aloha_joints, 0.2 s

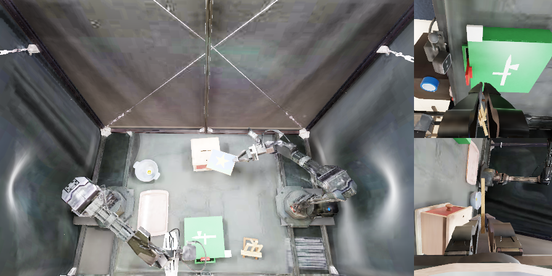R joints -61 -7 45 87 67 -40, 183 -138 209, -18 94 -28, -13 26 96, 6. L joints -36 4 11 17 59 -49, -212 101 172, 3 -42 -91, 100 9 -1, 0. Camera -204 20 1248, 43 -2 -90, 0 -100 2
[-0.626, 0.061, 0.200, 0.302, 1.031, -0.861, 0.00, -1.072, -0.128, 0.782, 1.525, 1.168, -0.692, 0.09]

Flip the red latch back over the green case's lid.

[-0.629, 0.067, 0.202, 0.301, 1.029, -0.864, 0.00, -0.954, -0.348, 0.932, 1.566, 0.971, -0.707, 0.00]
